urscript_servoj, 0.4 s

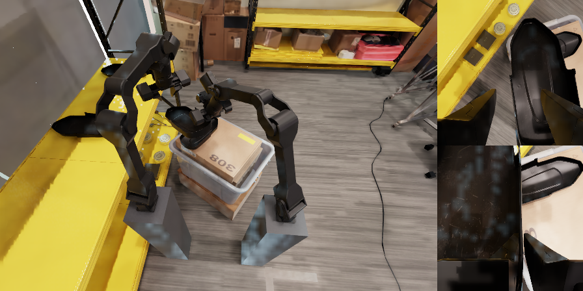R joints 39 118 94 -40 -5 2, 378 69 169, 28 33 -90, 63 -77 -9, 3. L joints -10 97 100 -79 -12 -45, 354 223 304, 28 17 -95, 59 -81 3, 43. Camera -254 -20 799, 61 3 -79, 7 -100 1
servoj([0.6731, 2.0532, 1.6335, -0.7031, -0.0877, 0.0288]) # right
rq_move(245) # right
servoj([-0.1733, 1.7015, 1.7534, -1.3727, -0.2114, -0.7848]) # left
rq_move(128) # left

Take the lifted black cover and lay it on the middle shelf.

rq_move(255) # right
servoj([-0.1265, 1.8259, 1.6906, -1.3771, 0.0080, -0.8934]) # left
rq_move(124) # left
